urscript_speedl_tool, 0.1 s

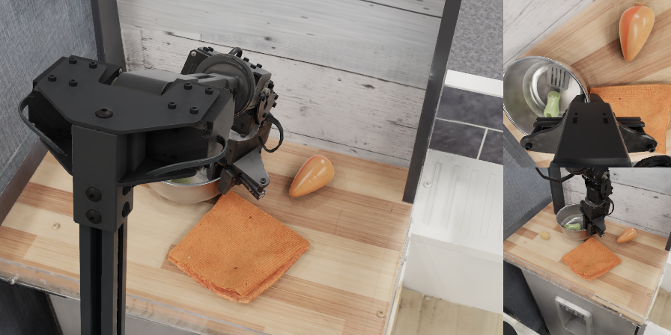R -28 644 544, -14 98 16, 66 21 -72, 7. Camera 684, 0 76 65, 100 0 0

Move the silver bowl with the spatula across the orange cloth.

speedl(in_tool([0.004, -0.008, -0.034, 0.00, 0.00, 0.00]), a=5)
rq_move(255)
